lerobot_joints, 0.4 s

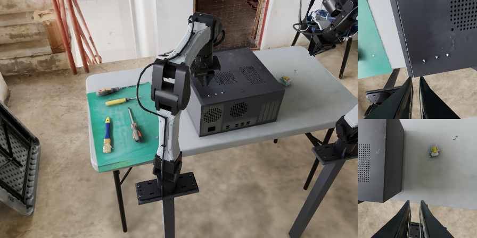R joints 8 77 96 -85 -5 5, 268 -294 292, 38 14 -91, 10 -99 -11, 16. L joints -39 96 106 -92 0 -34, 242 149 246, 11 -9 -99, -9 -99 8, 13. Camera -595 449 906, 70 -17 -69, -24 -97 0
{"right_j1.pos": 7.9, "right_j2.pos": 77.2, "right_j3.pos": 95.6, "right_j4.pos": -84.6, "right_j5.pos": -4.7, "right_j6.pos": 4.8, "right_grip.pos": 17, "left_j1.pos": -38.7, "left_j2.pos": 95.9, "left_j3.pos": 105.6, "left_j4.pos": -91.7, "left_j5.pos": 0.3, "left_j6.pos": -33.9, "left_grip.pos": 13}

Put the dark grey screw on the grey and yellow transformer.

{"right_j1.pos": 18.9, "right_j2.pos": 80.7, "right_j3.pos": 96.0, "right_j4.pos": -85.5, "right_j5.pos": -3.3, "right_j6.pos": 15.6, "right_grip.pos": 17, "left_j1.pos": -32.2, "left_j2.pos": 87.1, "left_j3.pos": 97.6, "left_j4.pos": -90.9, "left_j5.pos": 0.0, "left_j6.pos": -26.1, "left_grip.pos": 12}
